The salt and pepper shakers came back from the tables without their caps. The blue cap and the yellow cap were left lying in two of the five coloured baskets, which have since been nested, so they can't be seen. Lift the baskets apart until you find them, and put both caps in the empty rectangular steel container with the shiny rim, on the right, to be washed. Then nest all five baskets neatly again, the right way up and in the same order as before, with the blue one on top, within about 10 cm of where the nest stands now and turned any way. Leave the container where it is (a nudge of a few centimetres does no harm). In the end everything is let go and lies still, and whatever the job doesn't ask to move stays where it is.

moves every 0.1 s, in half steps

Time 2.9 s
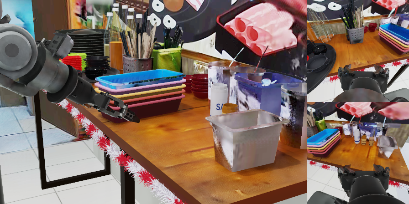C516 R481574454558556559572499431090e356508373 L401580599578560516519501402090e276530537

L514492493498500503460
L529486485496498507460
L565462467491498511460
L591448453487498516469e487332806
L602454429481502528481e560322859
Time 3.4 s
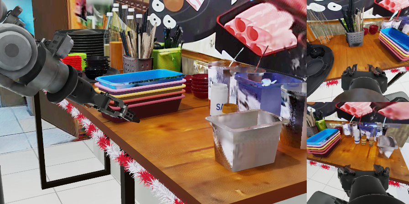C516 R481574454558556559572499431090e356508373 L413572596575564515523496403037e277519564

L616456411477500535490e653332860
L628458405475498541500e743300853
L636462400474498547500e819240815
L637476401475492556500e879196746
L640488412476484561500e903194659
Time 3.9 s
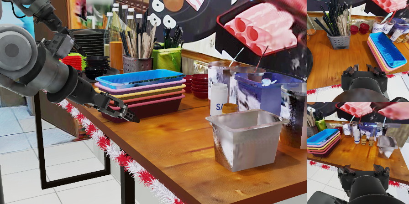C516 R481574454558556559572499431090e356508373 L435562581567574502523481404032e305492614

L649500416480474559500e903238575
L662506415482468553500e877308507
L657516415481470543500e816394469
L642522424482474531500e729510469
L594516464490484515500
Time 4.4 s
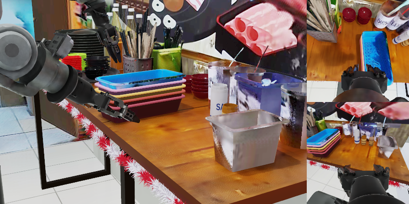C516 R481574454558556559572499431090e356508373 L467564562536593497549479415032e375462621

L546514485493488507500
L524504489496494502500
L509502494e505524503
hold
hold
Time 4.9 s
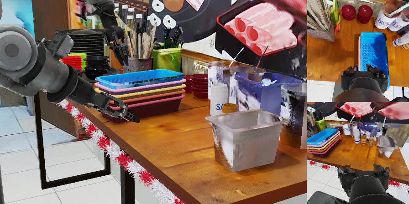C516 R481574454558556559572499431090e356508373 L472565560534594496553478418032e380472621

hold
hold
R508494510494492501476 L509510508
R514488519490482501476 L518520512
R532472543481462500483 L522538510
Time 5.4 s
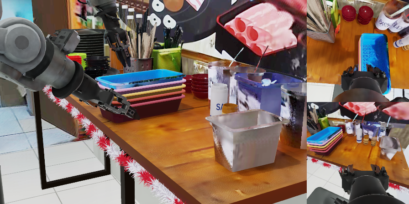C516 R482573456551560561578498437068e366507370 L474568562534594497553478418032e381474621

R546466554473450501500 L523550505e518558498
R560456566468440498500e732450436 L515544503e512562501
R562458570468438498500e749428461 L511532495
R556470571465436498500 L507512497498498499469
R556472571467436500500 L502504497500498500469
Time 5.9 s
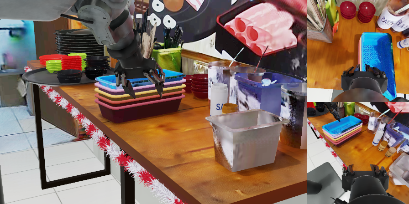C516 R494566469521576561597489479066e411497360 L477575562534594497553478418021e383482621

R559474570467438500500 L502502497500500500480e496532502
R562476570467440500500 L501502498500500500492e496538502
R560480573467438500500 L499484497497500501492
R561482574467438500500 L500462500500500500492
R556486571468444501500 L495416504
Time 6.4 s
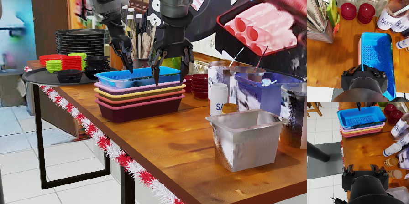C516 R509561486489592537592495540066e460480383 L476571562533594497554479418009e381485622

R551490565471450500500 L487382501e476476508
R536496548478464500500 L450414510499476497492e447496518
R526498534487476498500 L409466514499452497492
R512502515493488500500 L371508513499446502492
R504502505e507476519 L365514511498448499492
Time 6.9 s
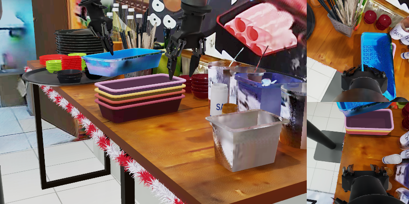C516 R515560495482596521579502561066e476472404 L459558568533594509579478442009e366484626

Re499474509 L376518531500444500492
R504498498 L389522541500440500492
R503498502 L414526572500438500492
R502498501 L427532596499440502492
L455546604502442501492
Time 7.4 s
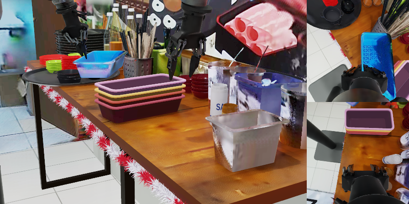C516 R515560495482596520579502561066e476469405 L439565586524594525597477492009e346487627

Re498480503 L474560600502448501492
Re497478505 L489588560499472502492
L494608527499490502492
L491588503
L493556500
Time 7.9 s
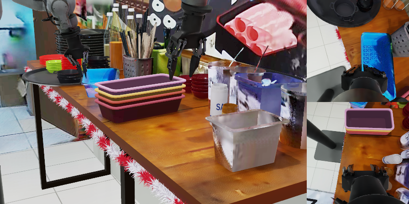C516 R515560495482596520579502561066e475467406 L437586598519594528597478510009e343492627

L502522501
Re498486503 L498508499
Re498488503
hold
hold
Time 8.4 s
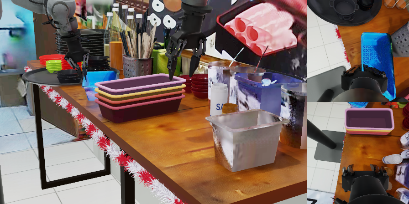C516 R515560495482596520579502561066e475466406 L437588598518594528597478510009e344493627

hold
hold
hold
hold
L500512500
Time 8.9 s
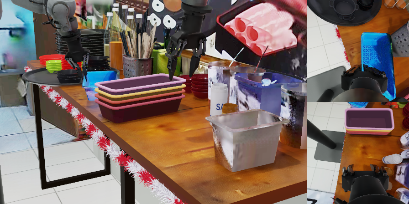C516 R515560495482596520579502561066e475465406 L437588597519594528597478510009e344493627

L501524503
L498528503
L498528503
L499518502500500500522
L499508502500500500522
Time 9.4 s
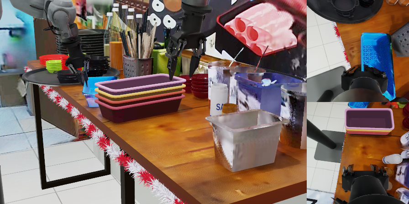C516 R515560495482596520579502561066e475465406 L437593598519594528597478510011e345495627

L495484497500500500519
L491466492502500501506e496480502
L488422478e487466501
L482394466
L511402454499518497500
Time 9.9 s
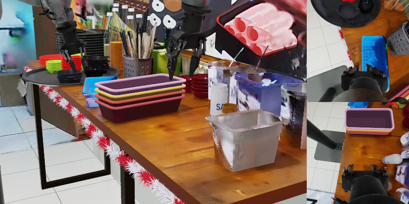C516 R515560495482596520579502561066e475465406 L434580594517594529597479510029e343490627

L539422449499534497500
L567458446498548499500
L591484445498558499500
L596498449500562500500
L598498450500562500500
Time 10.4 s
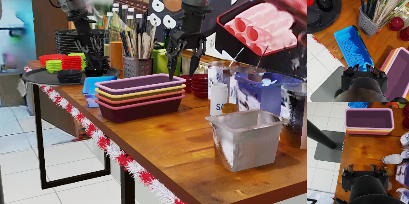C516 R515560495482596520579502561066e475465406 L452570576530594515589478460029e358487627

L597500451500560500500
L597500451500558500500
L591500457500554500500
L585500463501550498500e567512482
L560502478501534498500e545514487
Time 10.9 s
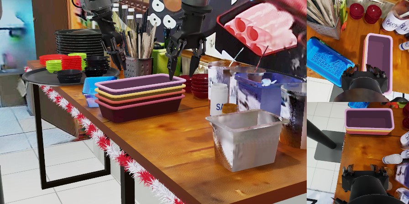C516 R515560495482596520579502561066e475465406 L470570564534594500560478423029e375487624

L536504485500520500500
L517502497500508500500
L506500499
hold
hold
L504512501
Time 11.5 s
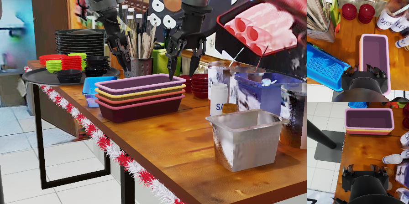C516 R515560495482596520579502561066e475465406 L474571562534594497553478418029e379488622

L507524500
L508536498
L511542498
L508536498
L504528501
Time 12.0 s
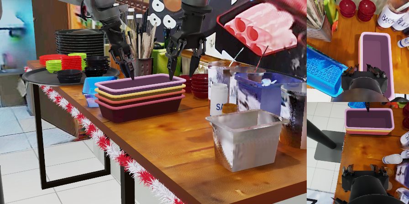C516 R515560495482596520579502561066e475465406 L477578562534594497553478418029e382491621

L503514502499500502471
L502508501499500502471
L499504502500500500481
L498504499500500500492
L498484499500500500492
